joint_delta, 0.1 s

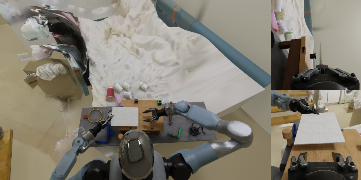R joints -105 -25 59 116 75 5 -40, 374 -69 230, 6 86 -50, 100 -7 0, 64. L joints 107 -29 -53 -127 -135 25 15, 388 163 244, 66 -75 0, -6 -6 100, 3. Camera -92 0 1296, 56 -2 -83, -5 -100 -2

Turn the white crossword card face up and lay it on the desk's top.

R500500500500500500500501 L559481362494537531513497
